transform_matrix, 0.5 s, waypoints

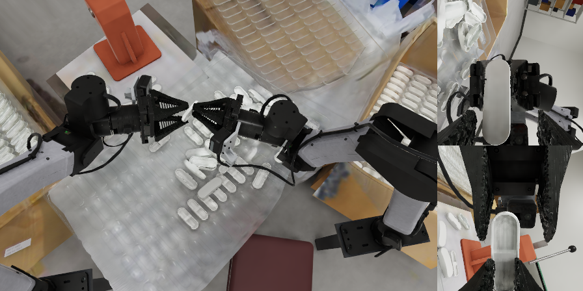R 316 -9 181, 43 90 4, 28 -18 94, 18. L 306 25 199, 5 -98 -21, 25 -19 95, 48. Camera -1 0 830, 33 -6 -94, -17 -99 0
right matrix: -0.859 0.281 0.428 0.316 0.392 -0.178 0.903 -0.009 0.330 0.943 0.043 0.181; gripper: 0.018
left matrix: 0.968 0.248 0.046 0.306 0.096 -0.193 -0.976 0.025 -0.233 0.949 -0.211 0.199; gripper: 0.048

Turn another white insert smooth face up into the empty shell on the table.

right gripper: 0.014
left matrix: 0.964 0.263 0.044 0.308 0.101 -0.208 -0.973 0.024 -0.246 0.942 -0.227 0.191; gripper: 0.049
